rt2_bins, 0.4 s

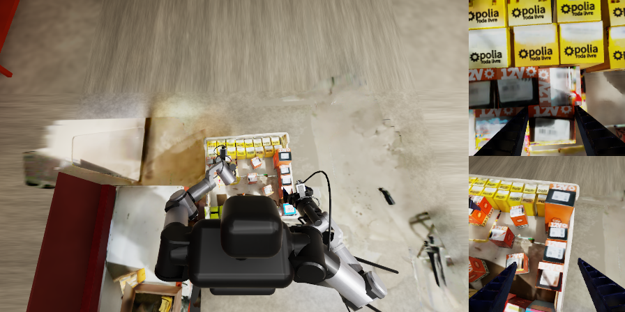R 272 -279 257, 73 22 -65, 29 -96 1, 86. L 438 82 85, 42 2 -91, 5 -100 0, 63. Camera 71 9 1450, 30 1 -95, 0 -100 -1

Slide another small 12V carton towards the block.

0 197 190 104 117 161 142 92 126 139 161 127 125 126 98
